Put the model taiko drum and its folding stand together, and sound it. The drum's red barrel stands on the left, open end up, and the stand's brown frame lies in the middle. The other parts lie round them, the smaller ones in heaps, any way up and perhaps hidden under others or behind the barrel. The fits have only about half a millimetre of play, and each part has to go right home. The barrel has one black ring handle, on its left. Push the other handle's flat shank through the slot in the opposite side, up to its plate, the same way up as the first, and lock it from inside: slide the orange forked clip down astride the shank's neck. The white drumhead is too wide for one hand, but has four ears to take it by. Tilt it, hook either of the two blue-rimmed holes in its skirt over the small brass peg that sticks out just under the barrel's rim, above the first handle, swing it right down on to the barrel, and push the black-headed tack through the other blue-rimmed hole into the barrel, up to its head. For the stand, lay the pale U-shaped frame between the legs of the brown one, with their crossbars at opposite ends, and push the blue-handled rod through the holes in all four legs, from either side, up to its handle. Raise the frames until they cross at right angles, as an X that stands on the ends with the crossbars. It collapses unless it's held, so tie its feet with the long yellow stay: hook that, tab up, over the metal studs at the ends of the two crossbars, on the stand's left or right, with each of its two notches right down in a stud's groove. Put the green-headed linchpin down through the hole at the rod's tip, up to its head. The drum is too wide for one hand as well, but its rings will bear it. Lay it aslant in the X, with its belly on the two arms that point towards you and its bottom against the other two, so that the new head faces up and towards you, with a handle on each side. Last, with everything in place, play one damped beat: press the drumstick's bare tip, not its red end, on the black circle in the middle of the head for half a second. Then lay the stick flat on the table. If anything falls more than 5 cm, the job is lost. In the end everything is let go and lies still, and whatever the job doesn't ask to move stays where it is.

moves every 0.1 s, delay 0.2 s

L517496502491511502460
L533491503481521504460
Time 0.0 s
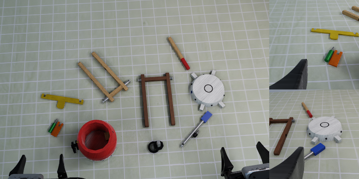C569 R575734300481531593598507517100 L437735291494534594600501506100

L548486505477530508460
L554484506476533509462
L559489506477534511475
L562491506477534513490
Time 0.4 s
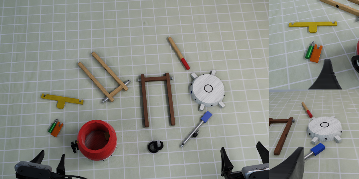C569 R575734300481531593598507517100 L449731293516555582597506478038

L564495506479533515500
L564497507481532516500
L565499507484530516500
L565501507486528515500
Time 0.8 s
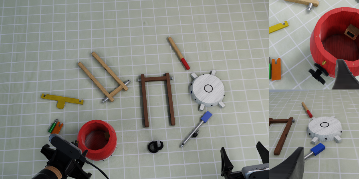C569 R575734300481531593598507517100 L467728296532574560583509445028

L565504506488526514500
L565507505489524514500
L563514505489523513500
L561520505489521514500
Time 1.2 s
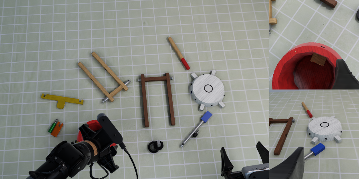C569 R575734300481531593598507517100 L488729300532587536560510421028

L558528504489520514500
L556533503489518514500
L545540501491514511500
L535545499493511509500
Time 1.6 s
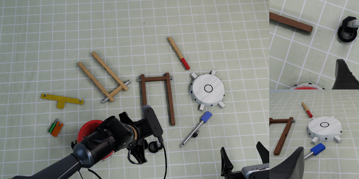C569 R575734300481531593598507517100 L508736304525595519539508408028

L520532497495506505500
L511516497497503502500
L506502498
L506498499
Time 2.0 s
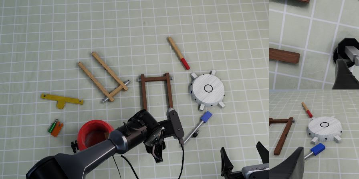C569 R575734300481531593598507517100 L518749305516598509528504404028

L505498498
L504499498
L502501498
hold
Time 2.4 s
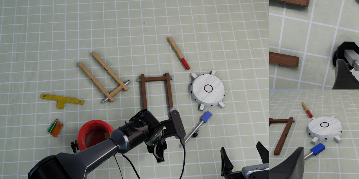C569 R575734300481531593598507517100 L519749305517598509527504404028

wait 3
L500506500
L501511500500501500500
L502513500501502499500
L501514500
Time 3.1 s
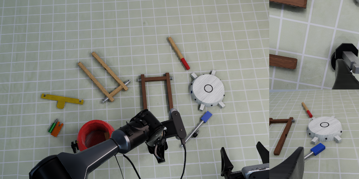C569 R575734300481531593598507517100 L520750305517598508527503404028

L500512499
L499512499
L499512499
L499512499
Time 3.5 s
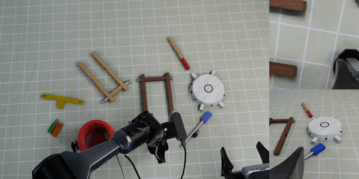C569 R575734300481531593598507517100 L520753305518598509525504403028

L499510499
L498507499
L498504499
L498503499
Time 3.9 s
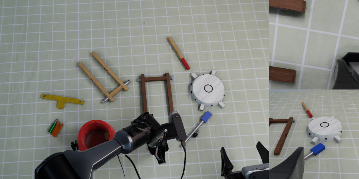C569 R575734300481531593598507517100 L521756305518598509525504403028

L498503499
L498503499
L498503499
L498502499
hold
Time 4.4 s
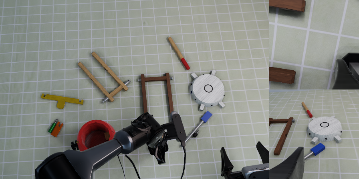C569 R575734300481531593598507517100 L521756305518598509525504403028

hold
hold
hold
L500499500500500500472
L500500500500500500472
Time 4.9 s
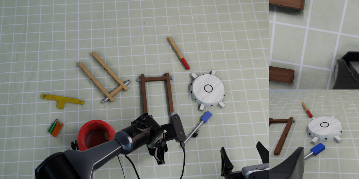C569 R575734300481531593598507517100 L520757305518598509525504403028

L500500500500500500486
L500500500500500500489
L500499500500500500489
L500500500500500500489
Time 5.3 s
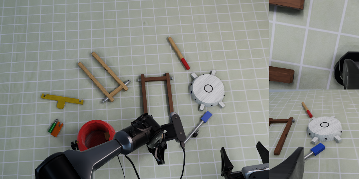C569 R575734300481531593598507517100 L520757305518598509525504403012

L500482500
L499464500
L500466500
L500475501
L501489501
L501494501
L501494501
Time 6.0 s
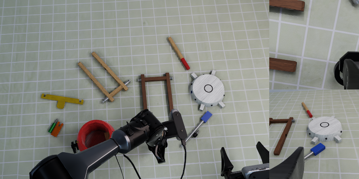C569 R575734300481531593598507517100 L520750304518598508525503403012

L501494501
L501495501
L501496501
L500497501
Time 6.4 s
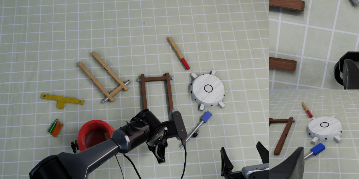C569 R575734300481531593598507517100 L520749304518598508525503403012

hold
hold
hold
hold
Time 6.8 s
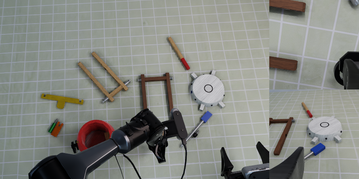C569 R575734300481531593598507517100 L520748305518598508525504403012

R489499506498491489492 L498494506513504496490
R478497512496481479492 L496487511525509491490
R468492518501474470487 L495482516534513486490
R464486522508471468490 L496481518536516483490
R463485524514471467485 L496479519534518481490
R461486524517472467490 L497477518533519479490
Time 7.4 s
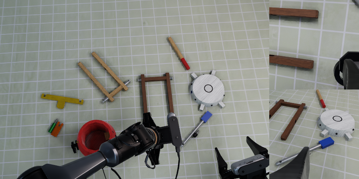C569 R568735303471541587592489536086 L517744307528591531517527405012

R458485526520472468484 L496473519532520477490
R455485527522471470488 L495471520531520476490
R450484529523468475481 L494469519529521474490
R445483529523465479486 L493466519529521473490
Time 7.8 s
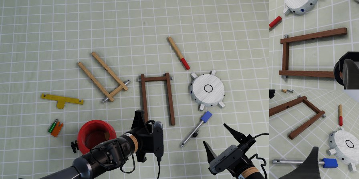C569 R556732311459541582566452557066 L514738312554566552507558419012

R442484527519460486493 L492464518523523470490
R441486525515456491500 L493465515519527470490
R445488521510454495500 L496479506510521479490
R449492516507453496500 L499490498503512488490
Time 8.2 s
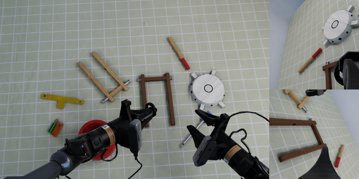C569 R539727322439535571528426561050 L510728320581529551511578438012

R453497513504463498500 L501496497500505495490
R455503512502472499500 L501499499499501497490
R471504507500485500500
R483502502499493500500
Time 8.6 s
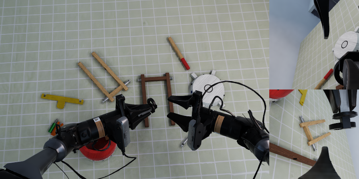C569 R522726329415535540495420560050 L508724320590516541512581442012

R493500498499497501500
R495499497
R497500498
R497500498
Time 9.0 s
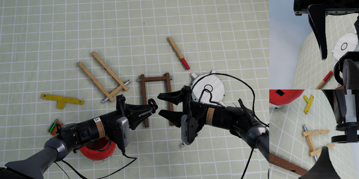C569 R516727331412535533490420559050 L509725320590515540513580442012

R497499499
R498499499
hold
hold
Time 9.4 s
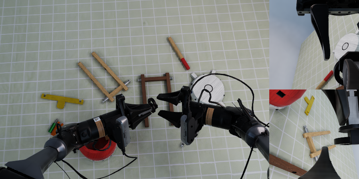C569 R516727330412535532490420560050 L509724320590514541514580441012

hold
hold
R494501501
R490501502
R488501503501499500500
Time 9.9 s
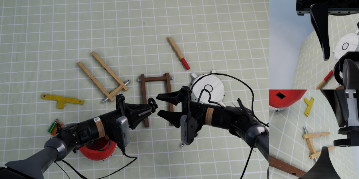C569 R515727330412535531490420560050 L509724320590514541514580441012

R491502506
R493503507
R494504508
R495504508501502499500
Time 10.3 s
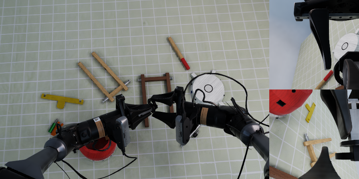C569 R511727330410534528489421560050 L509725320590514541514580441012

R495504508501502499500
R497503507501503499500
R499502506501503498500
R501501505501503498500
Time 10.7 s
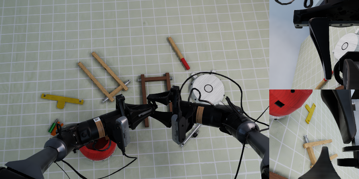C569 R509728330410534528489421560050 L509725320590514541514580441012

R502501505
R502501504
R502500504
R502500503
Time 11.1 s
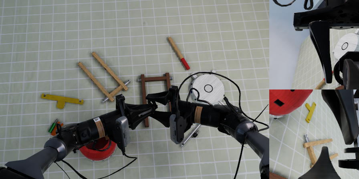C569 R508728331411535529488421560050 L509725320590514541514580441012

R501499502
hold
hold
hold
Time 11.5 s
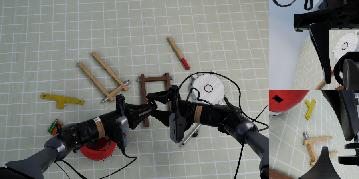C569 R509729332412535530489421560050 L509725320590514541514580441012

hold
R500499500501499501460
R500499500501499501460
R500499500500500501464
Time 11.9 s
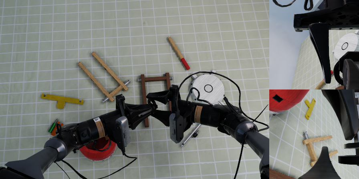C569 R509729332412535531489420560043 L509725320590514541514580441012

R500500499500499500465
R500500499500499500465
hold
hold
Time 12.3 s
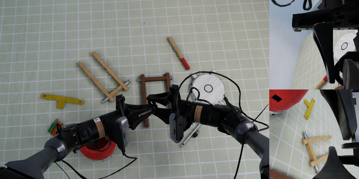C569 R509728332412535531489420559036 L509725320590514540514580441012

hold
hold
L500500501500500500514
L500500501500500500511
L500500501500500500508
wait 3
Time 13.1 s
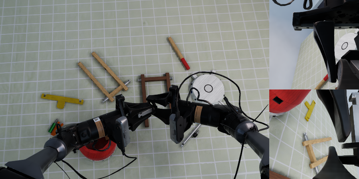C569 R508728331411535530488420559036 L508725320590514541514580441022

L491498496
L484497493
L480496490
L487497489
L489498489
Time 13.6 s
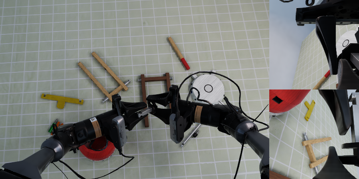C569 R508728332411535530488420559036 L505724320590514542515580441022

L490498490
L490498489
L491498490
L492499491
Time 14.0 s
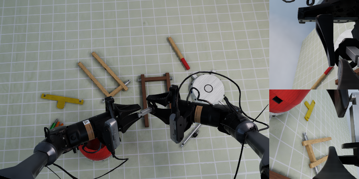C569 R508728332411535530488420559036 L501723318590514542515580442022

L492499491
L492499491
L494499491
L496500493
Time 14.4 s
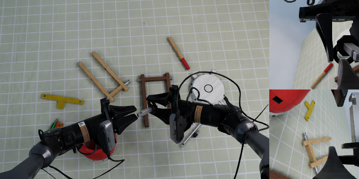C569 R508728332411535530488420559036 L498723317590514542515580442022

L499500494
L500500494
L500500494
L500501495
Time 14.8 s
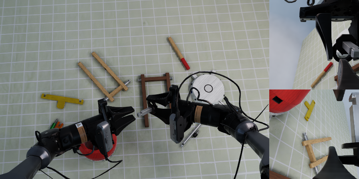C569 R508728332411535530488420559036 L497722317590514541515580442022

L500501496
L500500497
hold
hold
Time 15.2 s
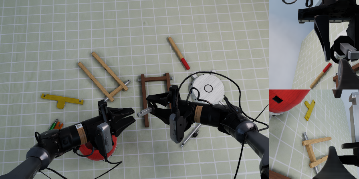C569 R508728332411535530488420559036 L497722315590514541514580441022

hold
hold
R498511497505511491490 L486495497509488507528
R496521495510522482490 L471489494517477513528
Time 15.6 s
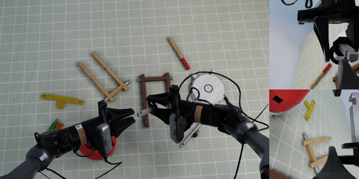C569 R508728332411535530488420559036 L497722315590514541514580441022

R494530490506524473490 L453488492521468520521
R498532490500522469490 L442489492520464523507
R501523491496515478490 L457495496512475516500
R499524489485511478490 L452502493502477515500
